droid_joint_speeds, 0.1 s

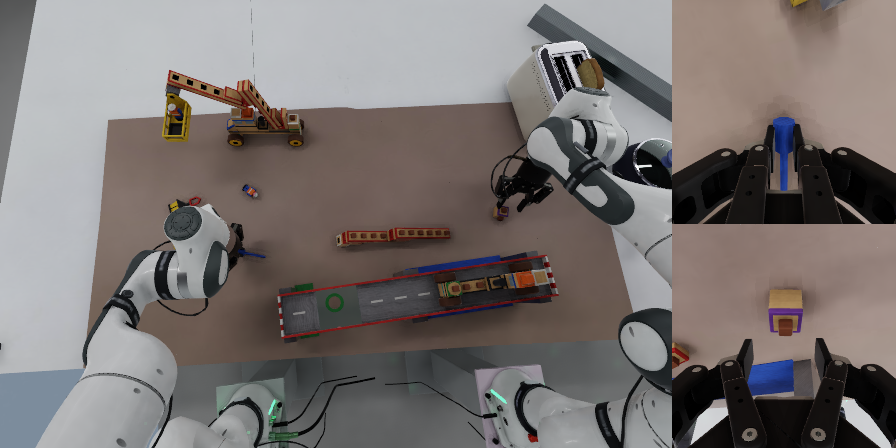R joints -5 30 3 -88 5 88 12, 554 -388 67, -48 12 -87, -23 -97 0, 58. L joints -35 -4 31 -141 3 137 -78, 466 408 30, -2 -1 -100, 97 -25 -1, 17. Camera 324 140 934, 23 -2 -97, -5 -100 1

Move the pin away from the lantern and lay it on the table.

[-0.01, -0.01, 0.00, -0.01, 0.00, 0.00, 0.00, 0.34, 0.00, 0.03, 0.01, 0.00, -0.02, 0.03, 0.03, 1.00]
